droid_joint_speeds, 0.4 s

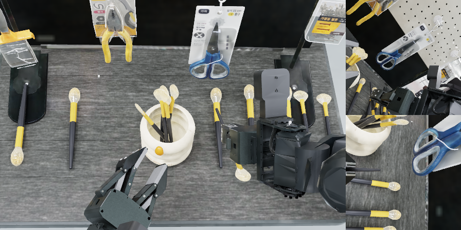R joints -31 -32 51 -90 -79 39 -33, 527 -86 108, 56 32 -77, 24 -95 -21, 7. L joints -2 42 -53 -117 1 15 29, 421 58 197, 90 -41 -11, -40 -74 -54, 36. Camera 153 29 875, 47 -1 -88, 3 -100 3

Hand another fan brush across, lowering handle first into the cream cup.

[-0.20, -0.20, -0.16, -0.14, -0.55, 0.51, 0.35, 1.00, -0.29, -0.47, -0.57, 0.70, -1.24, 0.02, 0.42, 0.66]
